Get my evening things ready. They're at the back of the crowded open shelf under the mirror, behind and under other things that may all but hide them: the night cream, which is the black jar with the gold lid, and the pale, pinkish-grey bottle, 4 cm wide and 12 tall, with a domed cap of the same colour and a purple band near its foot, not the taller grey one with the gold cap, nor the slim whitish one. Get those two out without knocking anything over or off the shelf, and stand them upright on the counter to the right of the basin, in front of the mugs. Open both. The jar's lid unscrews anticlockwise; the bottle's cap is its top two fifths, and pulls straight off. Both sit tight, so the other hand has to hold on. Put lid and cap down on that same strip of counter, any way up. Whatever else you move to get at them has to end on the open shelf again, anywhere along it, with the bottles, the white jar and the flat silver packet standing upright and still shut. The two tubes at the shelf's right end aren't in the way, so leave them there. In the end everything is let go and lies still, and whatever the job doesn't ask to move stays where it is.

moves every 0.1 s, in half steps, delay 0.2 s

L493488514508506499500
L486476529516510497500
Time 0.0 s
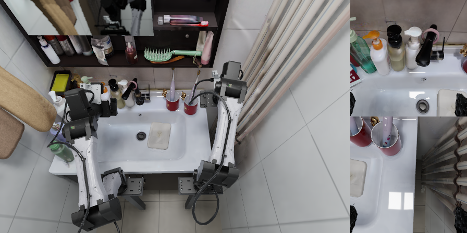C556 R542653374500587550600498504094 L427650372501554584600499500094

L478458551530520496500
L477438569544528499500
L478424581552534500480
L480412583558538500480
L487406575558538502490
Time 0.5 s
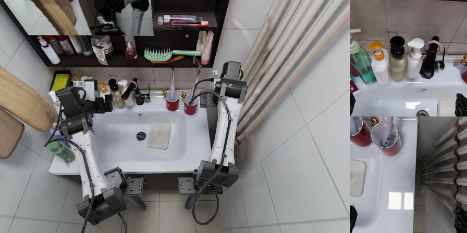C556 R542653374500587550600498504094 L422648378506546588600494497090

L490408565556536504500
L500422556546530503500
L505434546538522503500
L506448532528516504500
L510458527520512503500
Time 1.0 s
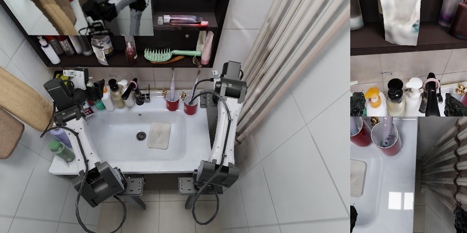C556 R542653374500587550600498504094 L417639392522523595598495479075

L510468525514508503500
L512472525510506501500
L512470523510506501500
L508468523510502503500
L506464522512502503500
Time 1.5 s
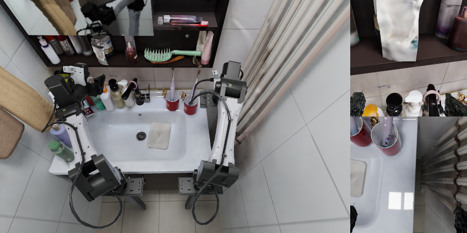C556 R542653374500587550600498504094 L417637397526517595596496474075

L504462524512500505500
L501460518512498505500
L497458514512498505500
L497458508512498505500
L497458508512498505500
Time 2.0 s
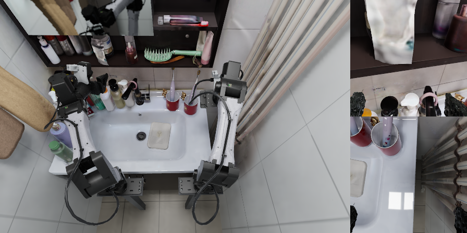C556 R542653374500587550600498504094 L419638400529517594596495472075

L497460508512498505500
L497460508512498505500
L498466506510498505500
L498480504506498502500
L498492502
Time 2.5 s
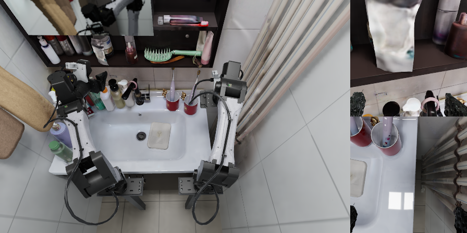C556 R542653374500587550600498504094 L419635400528514595596498472075

hold
hold
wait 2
L491498517500502500505
L481494537500504500505
L484496551
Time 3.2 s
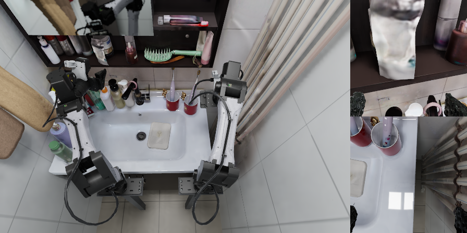C556 R542653374500587550600498504094 L419633401527513595596499473076

L494502554500506500500
L509504551
L515502549
L511502541
L508500533
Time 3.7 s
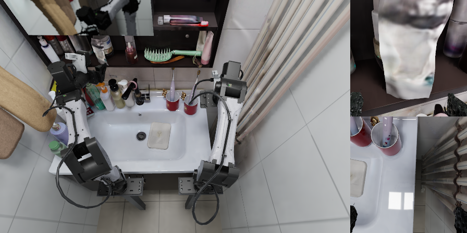C556 R542653374500587550600498504094 L417633412530513594595498470079

L502498528
L499496518
L501496518
L501498516
L501498516
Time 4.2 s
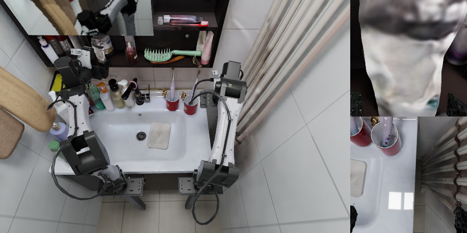C556 R542653374500587550600498504094 L419634418530513594595499469079

L499502510
L496502504
hold
hold
hold
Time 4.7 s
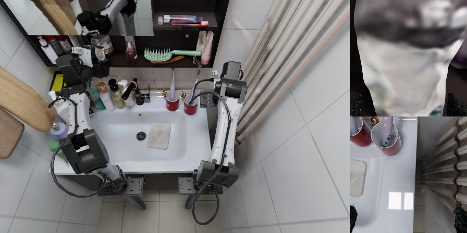C556 R542653374500587550600498504094 L420633420530513594595499470079

hold
L498502502498500500495
L498502502498500500495
L498502502498500500490
L500504500498500500490
L500504498498500500490
